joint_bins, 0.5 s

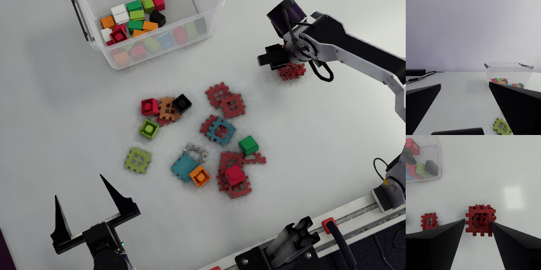R joints 17 101 66 -39 7 24, 355 -203 92, 28 -3 -96, -13 -99 0, 46. L joints 4 1 1 -4 1 1, 239 304 196, 100 5 -7, 5 -100 -2, 88. Camera -57 186 1381, 24 -11 -96, -41 -91 0

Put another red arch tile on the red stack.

127 129 123 135 127 127 168 128 128 128 128 128 128 255
